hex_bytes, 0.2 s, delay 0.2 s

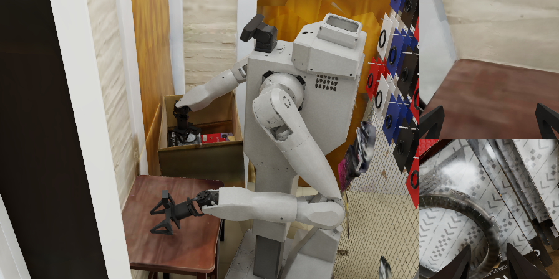R -141 1346 1964, 3 100 6, -47 7 -88, 35. L -205 1144 1143, -93 36 -10, -11 0 99, 89. Camera 1233, 0 56 83, 100 0 0

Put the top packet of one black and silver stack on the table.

8127FD82D7F87FF80699F800800800800800800027
